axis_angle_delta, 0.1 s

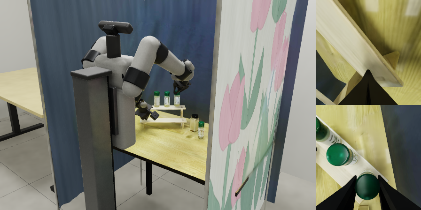R 587 93 211, 5 52 -85, 99 -10 0, 33. L 400 194 61, 46 21 -86, -89 6 -45, 0. Camera -861 -931 768, 73 59 -34, 63 -78 0

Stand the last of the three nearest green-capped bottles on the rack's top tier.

right position: 0.0 0.2 -0.6; rotation: 0.31 0.89 -0.34 0.3; gripper: 0.0
left position: -0.5 -0.1 -0.5; rotation: -0.45 0.89 -0.02 1.5
